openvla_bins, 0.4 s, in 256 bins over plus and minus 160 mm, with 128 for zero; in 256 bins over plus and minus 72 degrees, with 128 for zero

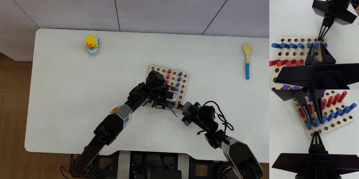R 212 79 1277, -59 -42 69, 65 -76 9, 0. L 178 51 1264, 78 26 58, -21 97 -15, 22. Camera 1302, 0 -14 -99

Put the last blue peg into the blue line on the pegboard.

127 125 122 128 128 128 0 128 127 116 131 130 128 45
